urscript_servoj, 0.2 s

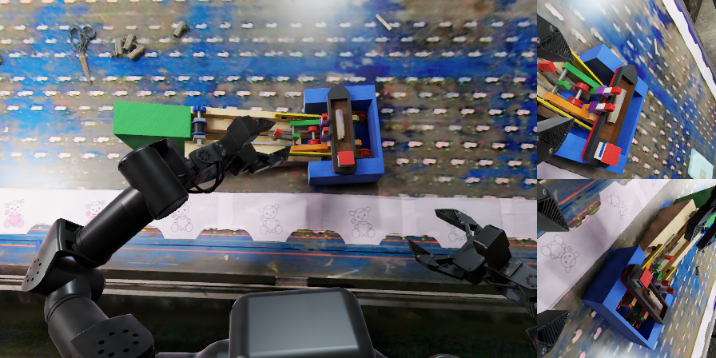R joints 81 -46 -56 -146 -43 19 30, 267 -282 202, 54 54 -64, 71 -71 0, 85. L joints -36 47 -38 -126 51 58 -6, 477 34 204, 47 -63 -62, -83 -54 -8, 64. Camera 153 -7 1102, 24 7 -97, 1 -100 -7
servoj([1.4167, -0.8022, -0.9765, -2.5492, -0.7533, 0.3302, 0.5272]) # right
rq_move(44) # right
servoj([-0.6242, 0.8147, -0.6703, -2.1918, 0.8823, 1.0136, -0.0966]) # left
rq_move(96) # left

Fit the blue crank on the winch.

rq_move(42) # right
servoj([-0.2679, 1.0173, -0.4135, -2.3516, 1.0612, 0.8739, 0.1148]) # left
rq_move(155) # left
